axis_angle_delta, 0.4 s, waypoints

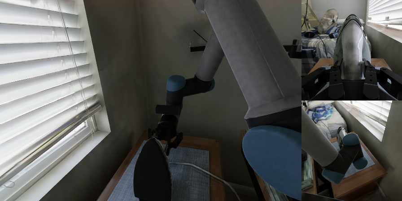R 391 -28 162, 0 99 -16, 100 0 0, 36. Camera 269 344 500, 33 -87 -37, -94 -32 -8

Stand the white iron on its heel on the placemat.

gripper: 6.8
